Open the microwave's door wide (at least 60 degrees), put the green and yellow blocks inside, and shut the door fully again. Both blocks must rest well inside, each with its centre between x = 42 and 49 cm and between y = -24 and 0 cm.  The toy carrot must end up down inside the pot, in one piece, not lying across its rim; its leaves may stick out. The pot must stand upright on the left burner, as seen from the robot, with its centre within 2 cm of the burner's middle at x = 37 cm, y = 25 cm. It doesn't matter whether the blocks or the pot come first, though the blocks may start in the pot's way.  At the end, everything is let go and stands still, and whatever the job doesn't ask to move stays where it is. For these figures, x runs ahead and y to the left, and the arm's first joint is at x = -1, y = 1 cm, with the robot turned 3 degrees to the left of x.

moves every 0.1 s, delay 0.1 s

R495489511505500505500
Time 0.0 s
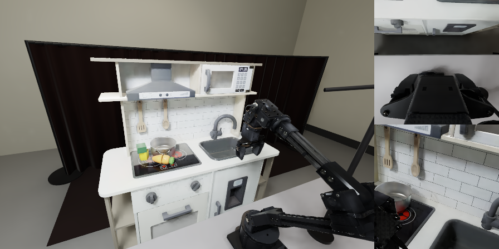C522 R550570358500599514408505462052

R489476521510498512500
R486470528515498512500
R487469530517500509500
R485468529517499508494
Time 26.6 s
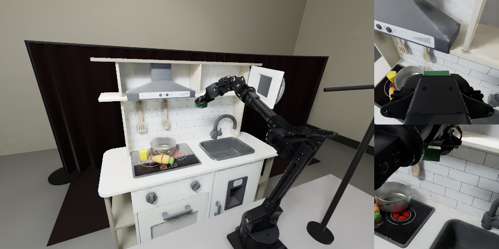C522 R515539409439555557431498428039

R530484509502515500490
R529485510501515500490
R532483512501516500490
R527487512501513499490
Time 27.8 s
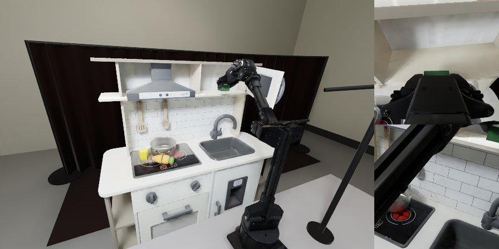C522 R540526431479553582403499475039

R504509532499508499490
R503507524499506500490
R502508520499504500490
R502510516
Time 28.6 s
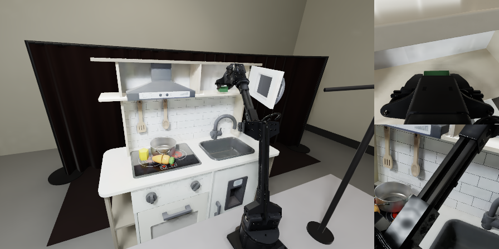C522 R542530446489554583401499487039

R502505508
R502505508500502499490
R501505506
R501503504500501500514
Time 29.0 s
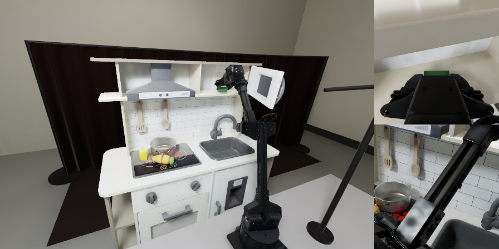C522 R543531448490554584401499489039

R500503502499500500514
R501504503499500500510
R501503502
R501501501
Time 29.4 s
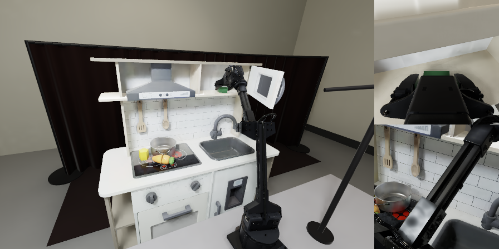C522 R543531449490554584401499489050

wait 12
R502497485
R504494471
R504488469
R503490468501502500500
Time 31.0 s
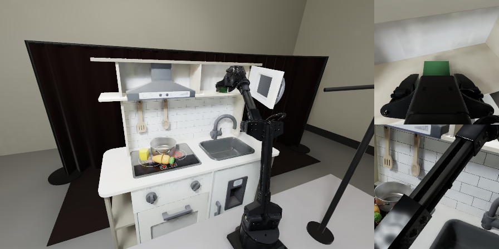C522 R544531441490555583401500489051

R504495464499503500500
R504495460499503499500
R502492471
R493499473500502500500
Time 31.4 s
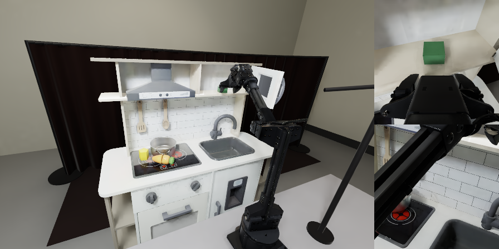C522 R545531430493557582400500492051

R486507470498504500500
R481507465499503500500
R486501477
R481504483500500500500
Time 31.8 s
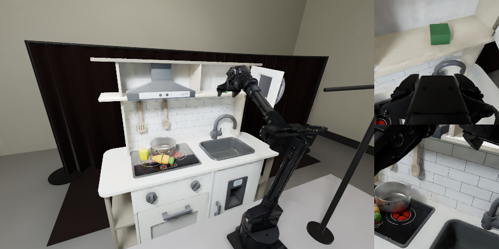C522 R540533419498559581400500497051

R475512484499503500500
R467515481498501500500
R476509485
R477509486499500499500
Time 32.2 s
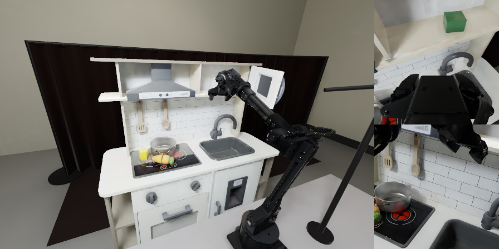C522 R531537414500560580400499500051

R474514485498502499500
R467517483497500499500
R476512488
R477512488499500499500
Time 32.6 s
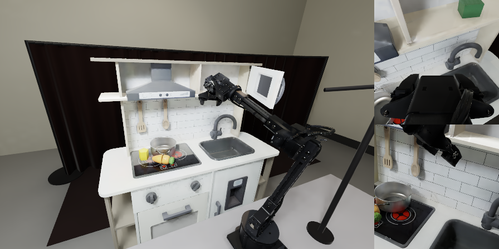C522 R523541409502561579400499504051

R473516487498503500500
R467519484497501499500
R475514489
R476514489498500498500
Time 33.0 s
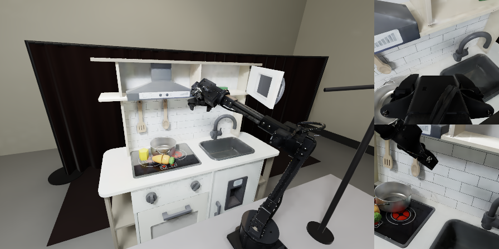C522 R511547404503563577400498506051

R475516487498503499500
R468518484498502499500
R476513489
R477514489498500498500
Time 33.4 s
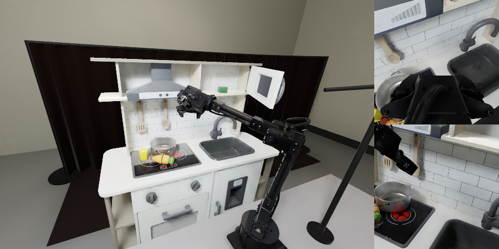C522 R503553400507565575401499510051

R474514487499502499500
R468516485499502500500
R477512489
R477512491499501499500
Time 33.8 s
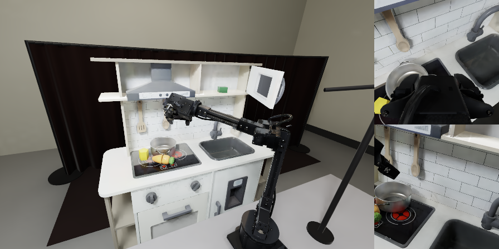C522 R492559395509567573401500513051

R473515491499503500500
R467519490498502499500
R477514493
R477515496499501499500
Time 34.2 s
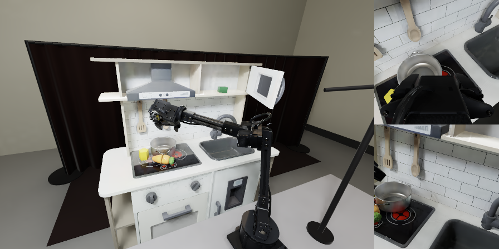C522 R482565392512569571401501516051

R473517497499503500500
R469522497498503500500
R477518496
R478517498498502499500
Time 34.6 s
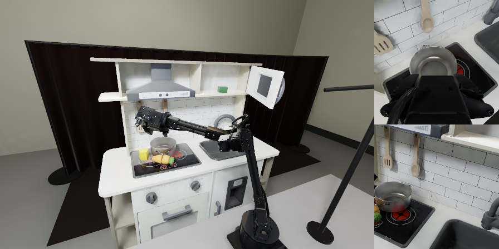C522 R473571392514570570402501519051

R475517500498503500500
R475520501
R479519499498501499500
R487511498
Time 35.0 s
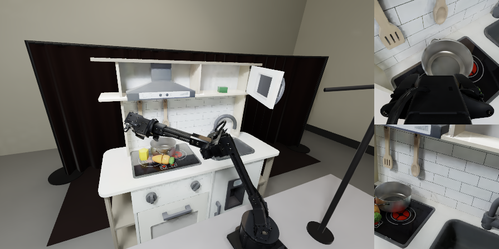C522 R464576394517570569403501523051

R489510498499501500500
R489509498
R489509498499501500500
R491508498
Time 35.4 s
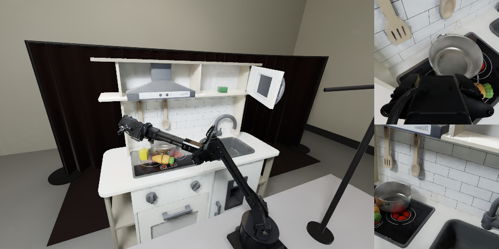C522 R460579394517571569403500525051

R492508498
R492506498498500500500
R493506498
R493507498
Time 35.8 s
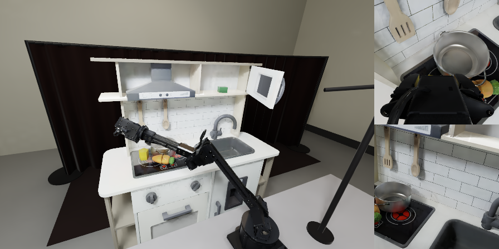C522 R458580394518571568404499526051

R495505497
R497503497
R498502497
R499500497
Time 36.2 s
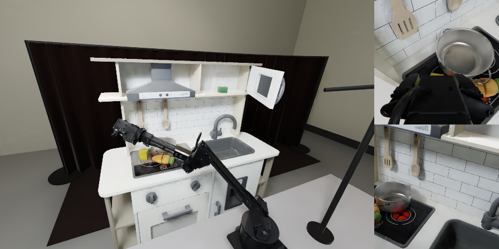C522 R457581394518571568404499527051

R499501497
R499501497
R499501498
R499501498
hold
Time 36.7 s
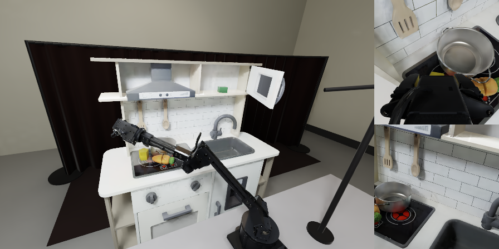C522 R456581394518572567403500526051

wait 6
R502513506
R504527512
R506521510
R504518506
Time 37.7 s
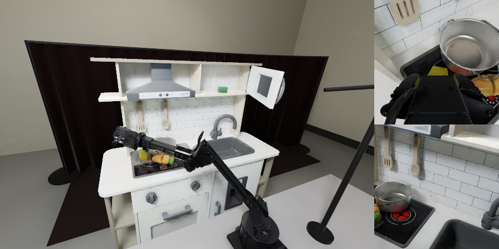C522 R456590394517572567403502522051

R504523509
R504517507500502500493
R504505505500503500493
R503500504500502501486
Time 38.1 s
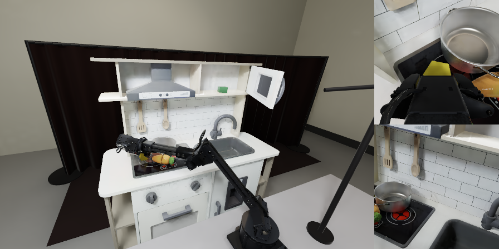C522 R456595395517572567403501523046

R502500504501502501486
R502500504501502500486
R503500504500502500486
R502500502500501500493
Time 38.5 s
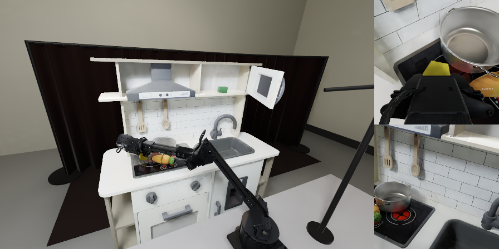C522 R456595395517572567403501523039

R501500503500501500493
R502489500500501500493
R502479497
R501466494
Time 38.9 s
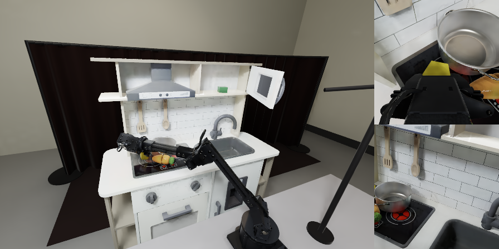C522 R457593396519572567403501526039

R501460492
R499473494
R498490496
R498498497
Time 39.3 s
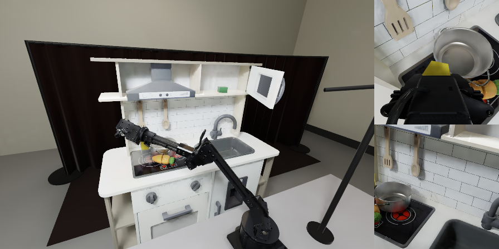C522 R458582395518572567404499527039

R499499498
R499499498
R499499497
R499500497
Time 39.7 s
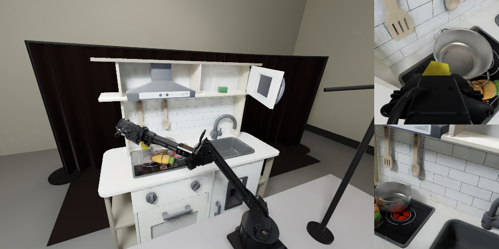C522 R458582395518572567404500527039

hold
R514487503502497500490
R527477506503495500490
R539463508503494501490
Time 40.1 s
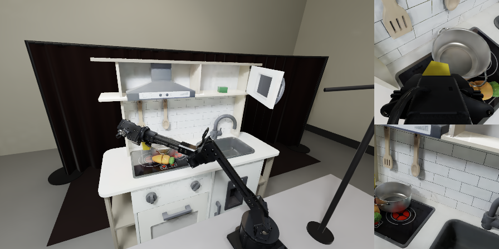C522 R461582395518572567403503523039

R545456510504493502490
R549455514505494502490
R548456514505494502490
R548456513505494502490
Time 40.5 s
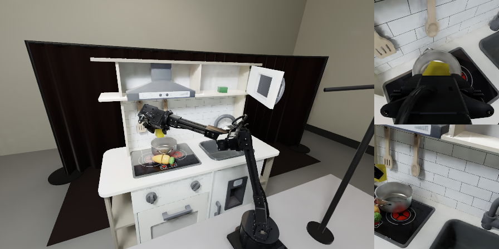C522 R476567398509570571401502511039

R548459512505494502490
R549459512505494502490
R549459512505494502490
R548460511505494503490
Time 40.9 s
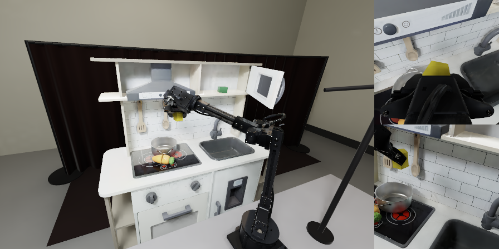C522 R494551403502564577400503500039

R548462511505494503490
R549462512504495503490
R548462513504495502490
R547462520505495503490
